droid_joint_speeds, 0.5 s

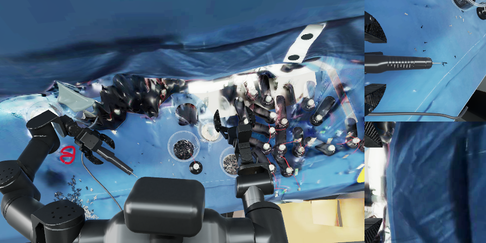R joints 20 -12 3 -108 -9 8 1, 481 -231 206, 95 12 -27, 14 -99 2, 105. L joints -37 51 -64 -60 -8 -39 -67, 318 284 74, -29 -41 -86, -82 58 -1, 68. Camera 45 -29 1430, 29 -1 -96, -1 -100 1

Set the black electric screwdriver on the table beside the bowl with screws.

[0.00, 0.00, 0.00, 0.00, 0.00, 0.00, 0.00, 0.00, -0.05, -0.22, -0.05, 0.47, -0.14, -0.25, 0.15, 0.39]
